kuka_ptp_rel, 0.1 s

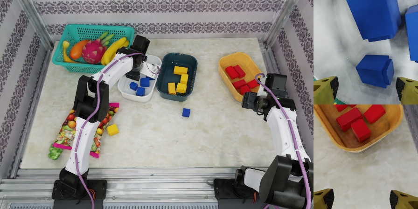R joints -13 69 49 -37 0 0, 299 -377 141, 53 -13 -83, -24 -97 0, 59. L joints -25 138 119 -45 -13 87, 535 103 61, 48 3 -87, -83 32 -45, 65. Camera -167 2 953, 49 1 -87, 0 -100 -1

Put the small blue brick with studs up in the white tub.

R: GRIP(60.1)
L: PTP_REL {A1 -0.89, A2 -1.83, A3 -0.38, A4 -2.02, A5 -0.38, A6 -5.68}
L: GRIP(65.4)
